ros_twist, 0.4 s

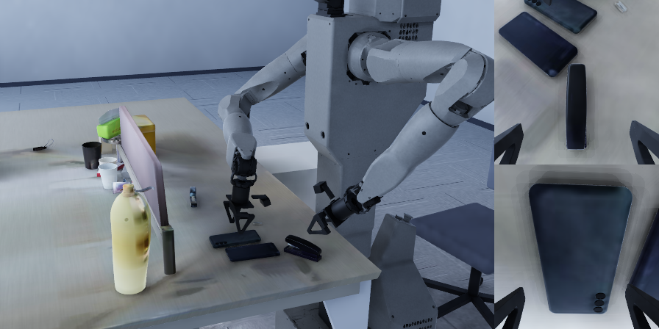R 459 91 53, 12 -1 -99, 4 100 -1, 85. L 271 303 120, 42 -60 -68, -82 -57 0, 89. Camera 1019 1694 887, -33 -88 -34, -94 35 0

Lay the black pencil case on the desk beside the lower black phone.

right_twist: {linear: {x: 0.004, y: 0.006, z: -0.018}, angular: {x: 0.00, y: -0.01, z: 0.01}}
right_gripper: {position: 0.090}
left_twist: {linear: {x: 0.000, y: 0.000, z: 0.000}, angular: {x: 0.00, y: 0.00, z: 0.00}}
left_gripper: {position: 0.090}
